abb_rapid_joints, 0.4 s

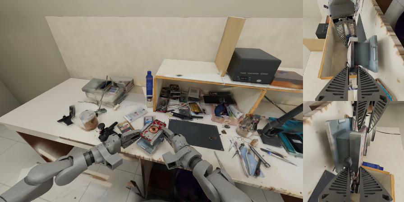R joints -58 -55 -51 -130 -68 -36 9, 499 -45 97, 87 40 -28, 20 24 95, 26. L joints 70 54 12 -103 54 -29 13, 481 95 99, 64 -75 -17, -13 11 -99, 24. Base. Camera 52 25 633, 81 0 -59, 0 -100 0
T_ROB_R: MoveAbsJ [-57.5,-54.8,-51.5,-130.3,-68.0,-36.4,9.4], vmax, fine, tool0;
T_ROB_R: g_MoveTo 26.0;
T_ROB_L: MoveAbsJ [69.9,53.9,12.2,-103.4,54.3,-28.6,13.0], vmax, fine, tool0;
T_ROB_L: g_MoveTo 24.4;
Set_base [0.0,0.0,0.0];

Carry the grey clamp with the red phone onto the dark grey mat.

T_ROB_R: MoveAbsJ [-57.0,-60.8,-47.4,-129.5,-59.6,-30.2,3.9], vmax, fine, tool0;
T_ROB_R: g_MoveTo 13.3;
T_ROB_L: MoveAbsJ [72.2,50.5,12.7,-109.0,55.2,-21.5,8.6], vmax, fine, tool0;
T_ROB_L: g_MoveTo 13.5;
Set_base [-0.1,-0.1,0.0];
